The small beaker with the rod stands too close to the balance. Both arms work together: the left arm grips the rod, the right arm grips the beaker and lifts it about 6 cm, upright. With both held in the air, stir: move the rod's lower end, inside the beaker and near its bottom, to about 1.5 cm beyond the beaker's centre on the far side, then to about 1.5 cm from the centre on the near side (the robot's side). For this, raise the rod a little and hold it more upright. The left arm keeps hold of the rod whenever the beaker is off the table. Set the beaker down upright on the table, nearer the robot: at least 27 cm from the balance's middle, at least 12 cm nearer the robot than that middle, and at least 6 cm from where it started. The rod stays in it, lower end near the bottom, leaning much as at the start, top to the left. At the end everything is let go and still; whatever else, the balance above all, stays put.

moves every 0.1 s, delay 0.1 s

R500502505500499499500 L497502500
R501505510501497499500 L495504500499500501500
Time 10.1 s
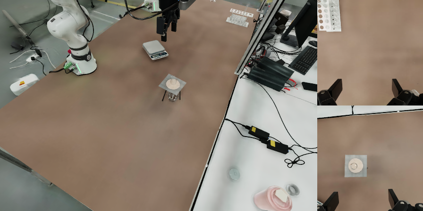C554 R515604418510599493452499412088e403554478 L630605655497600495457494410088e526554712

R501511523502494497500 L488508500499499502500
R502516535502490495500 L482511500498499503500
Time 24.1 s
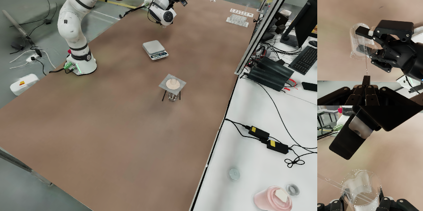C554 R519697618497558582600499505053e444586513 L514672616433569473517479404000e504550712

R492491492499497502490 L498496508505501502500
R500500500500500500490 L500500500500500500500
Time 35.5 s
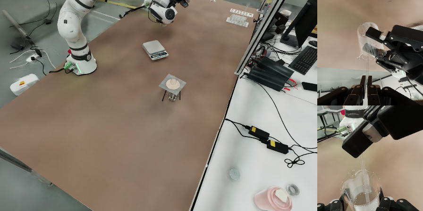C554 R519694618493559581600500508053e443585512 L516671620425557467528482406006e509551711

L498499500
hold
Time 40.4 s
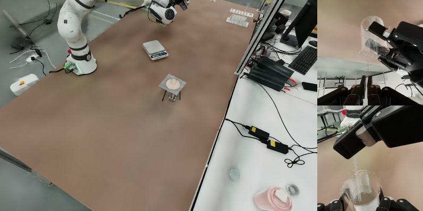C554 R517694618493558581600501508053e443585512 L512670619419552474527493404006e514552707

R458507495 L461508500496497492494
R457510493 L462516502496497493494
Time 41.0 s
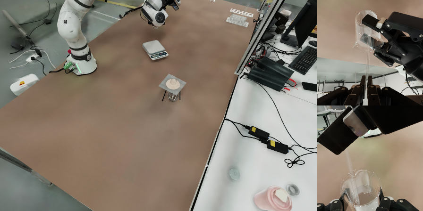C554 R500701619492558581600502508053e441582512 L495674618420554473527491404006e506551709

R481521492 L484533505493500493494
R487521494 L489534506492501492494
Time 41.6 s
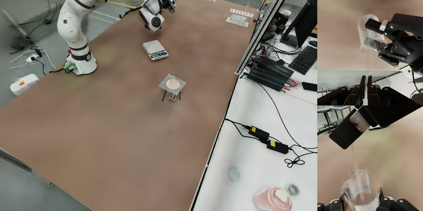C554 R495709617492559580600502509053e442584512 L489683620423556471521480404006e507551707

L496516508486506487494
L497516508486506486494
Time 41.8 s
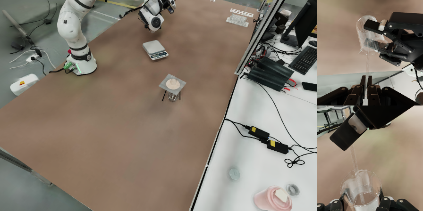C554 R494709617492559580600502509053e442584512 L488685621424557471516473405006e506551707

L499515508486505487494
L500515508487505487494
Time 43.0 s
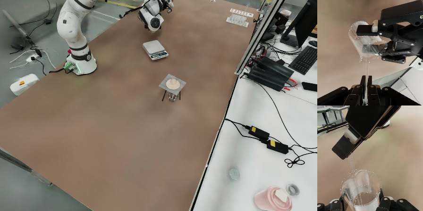C554 R495709617494558581600500508053e443584511 L487691623429562467500452412006e504551707

L503505504498499495494
L502503504499499497494
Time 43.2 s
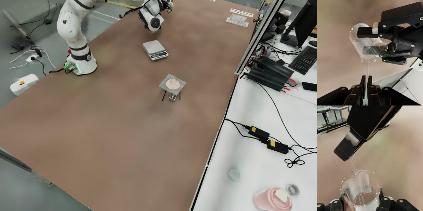C554 R495709617494558581600500508053e443584511 L487692623430563466499451413006e504551708

L501501503
hold
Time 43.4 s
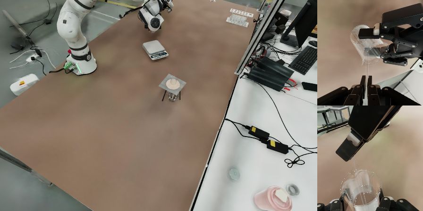C554 R495709617494558581600500508053e443584511 L488692624432564465498450413006e503551708

hold
hold
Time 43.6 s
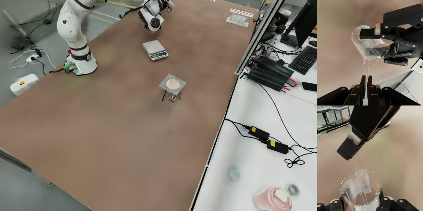C554 R495709617494558581600500508053e443584511 L488692624432564465498450413006e502550709

hold
hold
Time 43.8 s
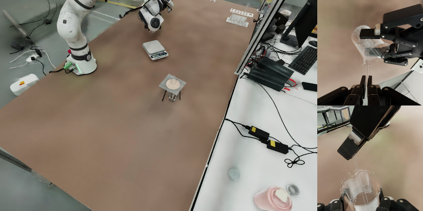C554 R495709617494558581600500508053e443584511 L488692624432565465498450413006e502550709

hold
R500500499500500500535 L500500499500500500536
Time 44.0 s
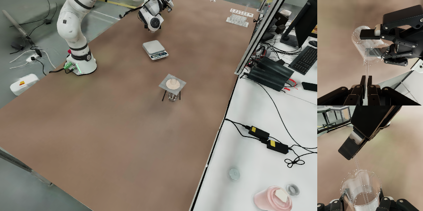C554 R494709617494558581600500508053e443584511 L488692624432565465498450413006e502550709

R501500499500500500535 L500500499500500500536
R501499498500500500535 L500499500500500500534
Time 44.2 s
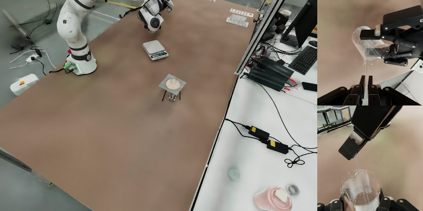C554 R494710617493559581600500508057e443584511 L488692624432565465498450413013e502550709

R502498498500500500528 L501499500500500500524
R505490491500500499519 L507491503500500500515
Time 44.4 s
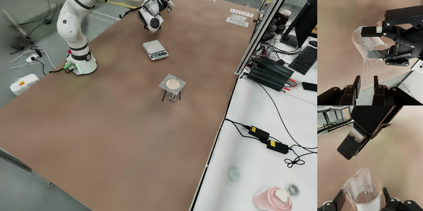C554 R493710617493559581600501508073e443584511 L488692624432565465498450413031e502550709

R506483484500500499510 L514484507500500500506
R507468473 L524470512
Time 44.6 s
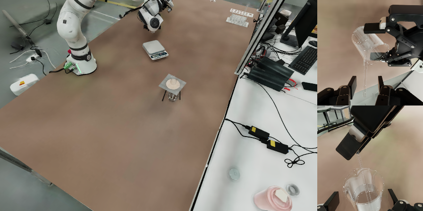C554 R493710617493559580600500508087e442583511 L488692624433565464498450413042e501550709

R507456464 L532457518
R504449462 L533451521
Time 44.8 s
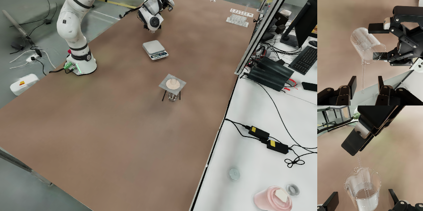C554 R495707614494559580600499508088e440581510 L491689624433565464497449414042e500550712

R502446463 L530449522
R498460474 L519463520
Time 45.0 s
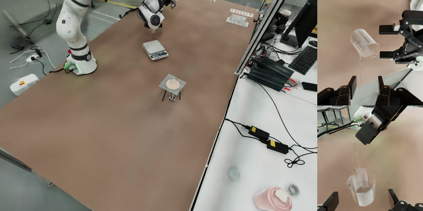C554 R496700609495559580600498507088e437576507 L496682626432564464498449414042e496550717

R496475484 L510478517
R495488492501499503500 L504490514503500501500
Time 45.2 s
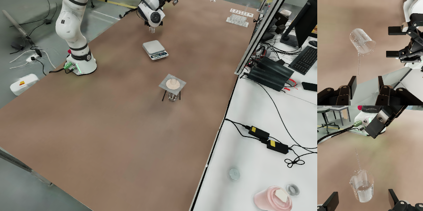C554 R497694605496559580600497507088e433571504 L499677627433564463498448415042e491550722

R496495497501498503500 L501496512503500502500
R499497498501499503500 L501497511503500502500
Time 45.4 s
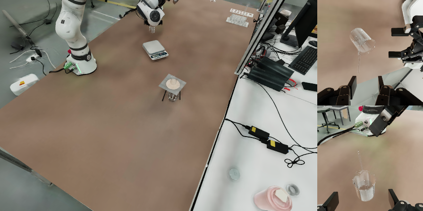C554 R496692604495560580600498507088e431570504 L499675628434565462498448415042e489550724

R502497499 L502497509503501502500
R503496499 L503497507503500502500
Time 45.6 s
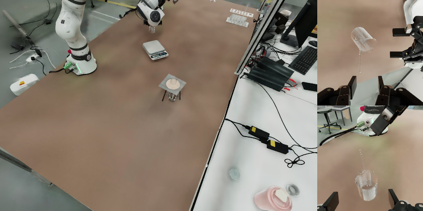C554 R495693603494559580600499508088e431570504 L499675629433565463498449414042e489550724

R503496500 L503497504
R503497501 L501498501
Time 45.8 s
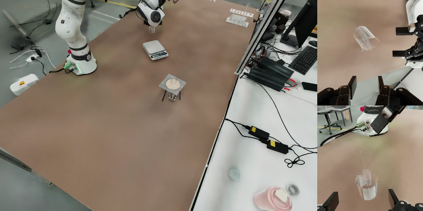C554 R495692603493559580600500508088e431569504 L499675630432565464498450413042e489550724

R503498502
R502499502
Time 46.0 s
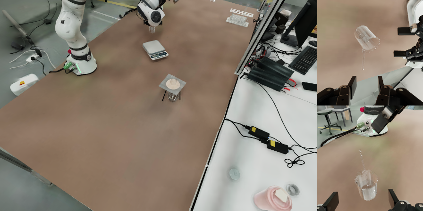C554 R495692603493559581600500508088e431569503 L500675630432564465499451413042e488550724

R502500502
R501500502
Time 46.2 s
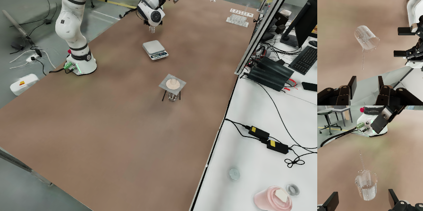C554 R495692603493559581600500508088e431569503 L500675630432564465499451413042e488550724

R501500502
R501501502
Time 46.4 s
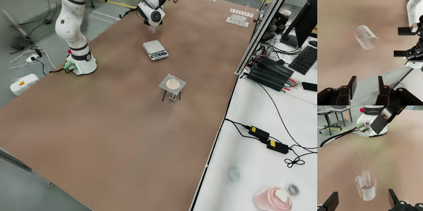C554 R495691603494559581600500508088e431569503 L500675630432564465499451413042e488550724

R500501502
R500501502
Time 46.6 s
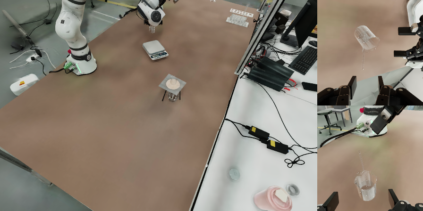C554 R496691603494559581600500508088e431569503 L500675630432564465499451413042e488550724

R500501501
R500501501
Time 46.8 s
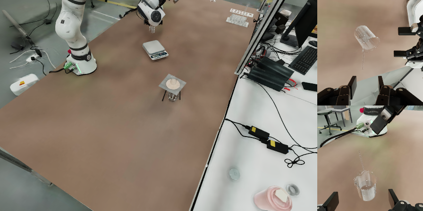C554 R496691603494559581600500508088e431569503 L500675630432564464499451413042e488550724

hold
hold
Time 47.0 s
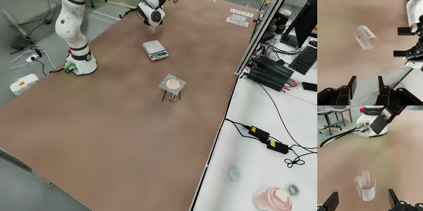C554 R496691603494559581600500508088e431569503 L500675630432564464499451413042e488550724

hold
hold
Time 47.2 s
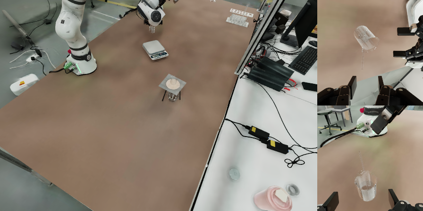C554 R495691603494559581600500508088e431569503 L500675630432564464499451413042e488550724

done
